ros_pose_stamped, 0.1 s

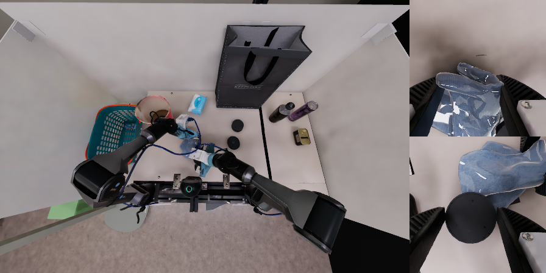R 173 4 51, 13 44 -89, 96 -29 -1, 74. L 297 54 33, 6 -35 -93, -18 -92 34, 71. Camera 110 -25 690, 28 0 -96, 1 -100 0
right_pose: {position: {x: 0.1735, y: 0.0036, z: 0.0509}, orientation: {x: -0.782, y: -0.577, z: -0.187, w: 0.143}}
right_gripper: {position: 0.0735}
left_pose: {position: {x: 0.2973, y: 0.0542, z: 0.0325}, orientation: {x: 0.980, y: -0.085, z: 0.044, w: 0.175}}
left_gripper: {position: 0.0713}

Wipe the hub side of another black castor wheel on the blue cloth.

right_pose: {position: {x: 0.1935, y: 0.0019, z: 0.0505}, orientation: {x: -0.784, y: -0.577, z: -0.182, w: 0.140}}
right_gripper: {position: 0.0552}
left_pose: {position: {x: 0.2955, y: 0.0545, z: 0.0324}, orientation: {x: 0.980, y: -0.092, z: 0.039, w: 0.172}}
left_gripper: {position: 0.0449}
